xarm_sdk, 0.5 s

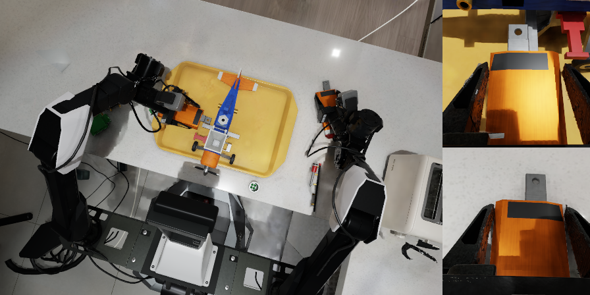R 596 -289 10, 78 41 -46, 47 -88 0, 64. L 399 97 63, -4 -84 -53, -100 3 3, 64. Camera 275 -35 810, 8 3 -100, 29 -96 -1
right.set_servo_cartesian([596.2, -288.6, 9.9, 179.5, -62.5, 28.5])
right.set_gripper_position(537)
left.set_servo_cartesian([398.8, 96.5, 63.0, 176.7, -57.7, -88.8])
left.set_gripper_position(538)

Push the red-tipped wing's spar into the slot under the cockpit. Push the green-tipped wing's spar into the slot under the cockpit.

right.set_servo_cartesian([595.5, -288.7, 1.0, 179.8, -61.4, 28.1])
right.set_gripper_position(191)
left.set_servo_cartesian([403.1, 95.0, 72.4, 179.6, -58.3, -91.2])
left.set_gripper_position(195)
